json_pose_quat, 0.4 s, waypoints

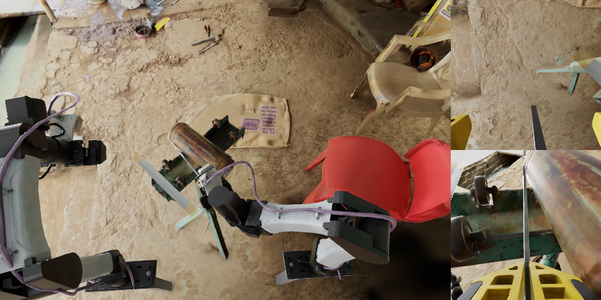R 243 42 848, 77 52 -36, 57 -82 1, 3. L 272 357 992, 42 0 -91, 1 -100 0, 94. Camera -92 -19 1583, 52 -2 -86, -6 -100 -1
{"right": {"position": [0.243, 0.042, 0.848], "rotation": [0.162, -0.786, -0.248, -0.542], "gripper": 0.003}, "left": {"position": [0.272, 0.357, 0.992], "rotation": [0.001, 0.976, 0.006, 0.216], "gripper": 0.094}}

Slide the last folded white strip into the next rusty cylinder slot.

{"right": {"position": [0.211, 0.021, 0.901], "rotation": [0.163, -0.784, -0.252, -0.543], "gripper": 0.000}}
